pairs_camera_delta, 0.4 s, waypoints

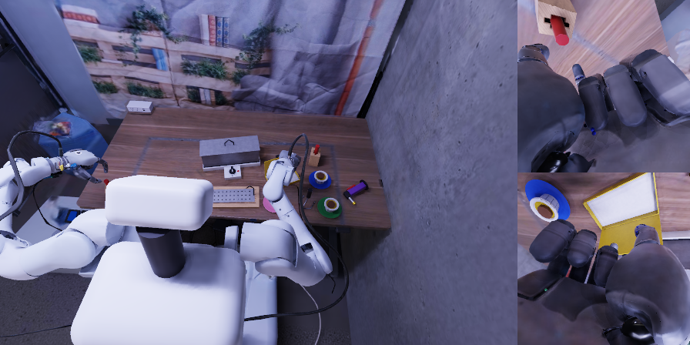R 102 -23 1215, -9 49 87, -69 60 -41, 39, tips -53 -140 241, -48 -187 240, -19 -135 144, 4 -133 147, 21 -137 140. L -679 15 1157, -8 56 82, 17 -81 57, 39, tips -83 142 217, -83 191 217, -35 142 114, -14 141 109, 7 145 107. Camera 1100, 0 -60 -80

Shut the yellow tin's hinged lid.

R: position x=-12 y=-83 z=+60 rotation rx=+1.8 ry=+17.5 rz=+21.9 grip=-1 index index_x=+0 index_y=+0 index_z=+0 | L: rotation rx=+0.0 ry=+0.1 rz=+0.0 grip=+1 thumb thumb_x=+0 thumb_y=+0 thumb_z=+0 index index_x=+0 index_y=-1 index_z=+0 middle middle_x=+0 middle_y=+0 middle_z=+0
